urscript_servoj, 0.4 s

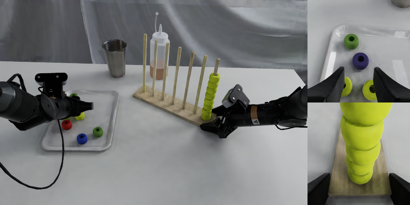R joints -15 131 -63 -89 -48 36, 432 -176 12, 39 72 -58, 87 -49 -2, 71. L joints -16 107 -41 -38 -22 21, 421 247 51, 77 6 -63, 10 -99 2, 37. Camera -62 -20 513, 74 3 -67, 5 -100 2
servoj([-0.2663, 2.2887, -1.0924, -1.5556, -0.8412, 0.6260]) # right
rq_move(73) # right
servoj([-0.2784, 1.8596, -0.7167, -0.6639, -0.3776, 0.3591]) # left
rq_move(160) # left

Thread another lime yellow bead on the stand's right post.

rq_move(95) # right
servoj([-0.2609, 1.8502, -0.6782, -0.7136, -0.4265, 0.3958]) # left
rq_move(156) # left
